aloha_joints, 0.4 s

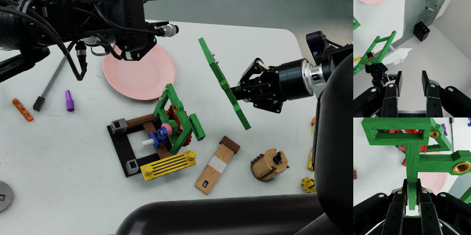R joints 91 -53 -19 88 11 27 -28, 388 -178 194, 23 57 -79, 53 60 59, 14. L joints -90 52 -6 -105 126 -12 -15, 430 35 388, 50 -76 -42, 75 14 65, 37. Camera 3 203 857, 42 -30 -85, -15 -95 27
[-1.577, 0.911, -0.108, -1.826, 2.195, -0.206, -0.258, 0.42, 1.588, -0.926, -0.338, 1.535, 0.189, 0.478, -0.481, 0.16]

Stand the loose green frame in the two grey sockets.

[-1.569, 0.930, -0.153, -1.852, 2.224, -0.218, -0.261, 0.43, 1.592, -0.945, -0.294, 1.575, 0.369, 0.523, -0.475, 0.00]
